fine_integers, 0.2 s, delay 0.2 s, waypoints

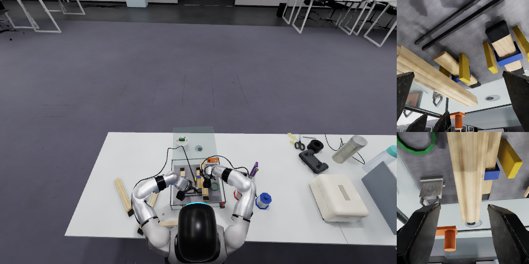R 349 -59 112, 36 3 -93, 5 100 6, 41. L 281 33 108, 29 -18 -94, 53 85 0, 80. Camera -108 13 1027, 65 -3 -76, -3 -100 2
34943,-5934,11246,861,27775,643,4068,28114,3251,10768,7766,26942,-1351,7993

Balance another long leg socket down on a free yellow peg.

29757,-7843,12565,1990,28658,1011,4022,28021,3205,10768,7883,26924,-1352,8046
